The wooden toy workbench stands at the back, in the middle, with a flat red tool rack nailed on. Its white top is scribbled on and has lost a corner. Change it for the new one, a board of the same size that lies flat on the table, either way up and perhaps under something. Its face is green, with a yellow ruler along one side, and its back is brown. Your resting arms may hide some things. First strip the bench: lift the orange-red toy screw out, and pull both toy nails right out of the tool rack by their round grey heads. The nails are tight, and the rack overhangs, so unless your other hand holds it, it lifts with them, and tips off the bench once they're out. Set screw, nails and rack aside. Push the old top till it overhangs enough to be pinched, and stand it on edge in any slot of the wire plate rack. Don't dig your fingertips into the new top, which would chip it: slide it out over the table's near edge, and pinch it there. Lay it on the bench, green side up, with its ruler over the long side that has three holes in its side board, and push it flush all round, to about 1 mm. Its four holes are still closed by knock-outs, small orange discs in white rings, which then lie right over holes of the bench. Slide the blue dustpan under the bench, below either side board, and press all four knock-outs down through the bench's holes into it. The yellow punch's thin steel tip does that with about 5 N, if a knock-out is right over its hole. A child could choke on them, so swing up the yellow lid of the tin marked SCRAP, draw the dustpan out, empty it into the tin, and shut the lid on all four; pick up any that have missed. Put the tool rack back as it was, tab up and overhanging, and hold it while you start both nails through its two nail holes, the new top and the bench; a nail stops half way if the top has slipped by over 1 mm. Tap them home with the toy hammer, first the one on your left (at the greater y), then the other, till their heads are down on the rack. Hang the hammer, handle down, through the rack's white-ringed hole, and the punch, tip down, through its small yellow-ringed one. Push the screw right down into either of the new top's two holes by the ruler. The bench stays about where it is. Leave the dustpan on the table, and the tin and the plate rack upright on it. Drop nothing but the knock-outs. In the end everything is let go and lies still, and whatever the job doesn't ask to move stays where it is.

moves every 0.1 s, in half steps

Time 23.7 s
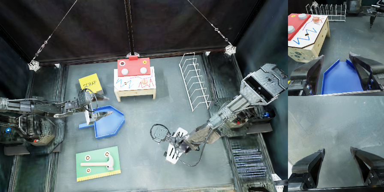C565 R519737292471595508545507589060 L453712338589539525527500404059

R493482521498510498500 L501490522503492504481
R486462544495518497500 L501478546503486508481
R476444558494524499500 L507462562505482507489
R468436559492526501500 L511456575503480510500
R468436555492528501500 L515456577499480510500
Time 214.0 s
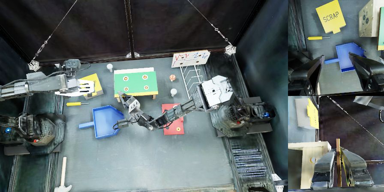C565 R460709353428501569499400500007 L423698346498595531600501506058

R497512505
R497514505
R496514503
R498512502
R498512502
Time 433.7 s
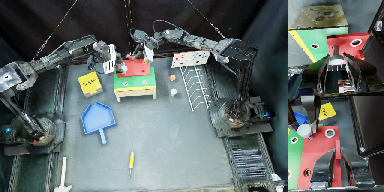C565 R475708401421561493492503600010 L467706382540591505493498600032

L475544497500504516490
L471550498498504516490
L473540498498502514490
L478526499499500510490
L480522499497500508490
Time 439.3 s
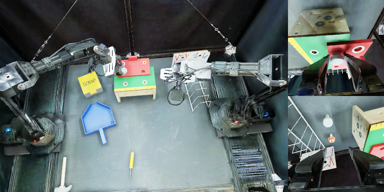C565 R526711369494595531401491507052 L467711381540591504493499600032

R520558483512482488500
R514552488511486490500
R513546490509488491500
R511542490506488489500
R509538493505490491500
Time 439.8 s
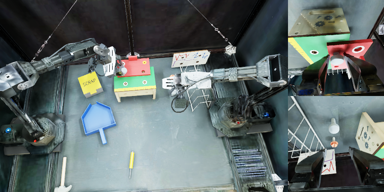C565 R529719367496593537400496498052 L467711381540591504493499600032

R507532493505492491500
R507528493505494493500
R507528493505494493500
R507528495503494493500
R507528495503492493500
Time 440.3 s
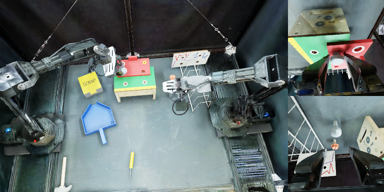C565 R530723366496592540400498496052 L467711381540591504493499600032

R507524495503494493500
R505518495501494494500
R503514495501496494500
R504514497501496494500
R504514497501496494500
R504512497
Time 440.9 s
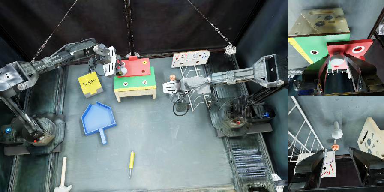C565 R530724366497591540400499495052 L467711381540591504493499600032

R504512497
R502512498
R503512495
R503512495
R503512495
R504512497
R504512497
R502508498
R504508497
R502508498
R502508498
R502508498
R502508498
R502508498
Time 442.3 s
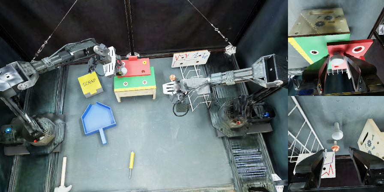C565 R530725366498591541400500494052 L467711381540591504493499600032

R502506500
R502504500
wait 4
R500522500
R498538500 L500502500
R498542500
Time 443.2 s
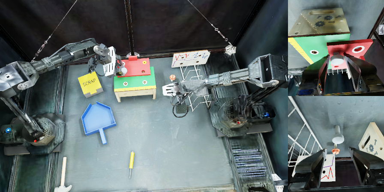C565 R530729366499591541400501493052 L467711381540591504493499600032

R496536501
R498530500
R498524500
R498518500
R500514500
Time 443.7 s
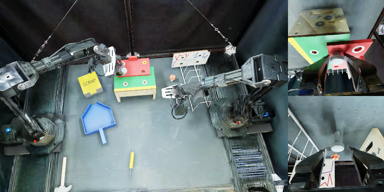C565 R530735366498591541400501493052 L467711381540591504493499600032

R500512500
R500512500
R500514500
R500514500
R502510500
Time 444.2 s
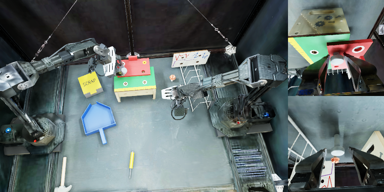C565 R530738366498591541400501493052 L467711381540591504493499600032

hold
hold
hold
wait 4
R500498500500500500460
R500498500500500500460
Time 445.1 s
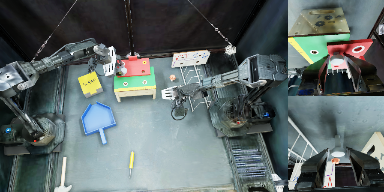C565 R530738366498591541400501493034 L467711381540591504493499600032

R500498500500500502462
R498498500500500502471
R498498500500500500471
R500500500498500500471
hold
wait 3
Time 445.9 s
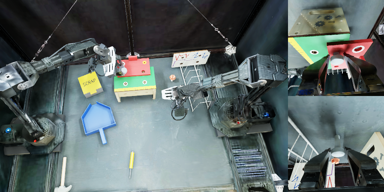C565 R530738366498591541400501493031 L467711381540591504493499600032

hold
hold
hold
R500470500
R500442502
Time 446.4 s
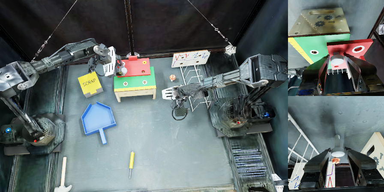C565 R531736365499592540400502492031 L467711381540591504493499600032

R497414505502498502490
R491402507503496504490
R491390509503490504490
R492382511500484502490
R490376516501480504490
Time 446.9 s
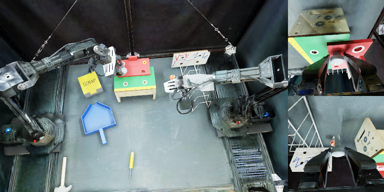C565 R530715366495592539402502482031 L467711381540591504493499600032

R490376518501480504490
R471386524501474504490
R452396529501468504490
R434426532501468504490
R424454533501470504490
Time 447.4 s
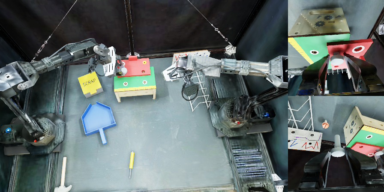C565 R523696371485592536409501459031 L467711381540591504493499600032

R433476528502476502490
R430482530503478504490
R422484531501474504490
R430486532500478502490
R430486532501478504490
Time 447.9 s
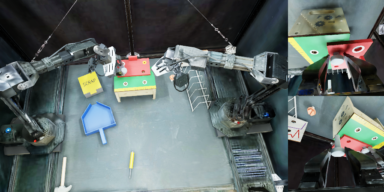C565 R508694376478592532419501441031 L467711381540591504493499600032

R426486531503474504490
R430484530503476504490
R439490527501482504490
R447492526501484504490
R455494523503486504490
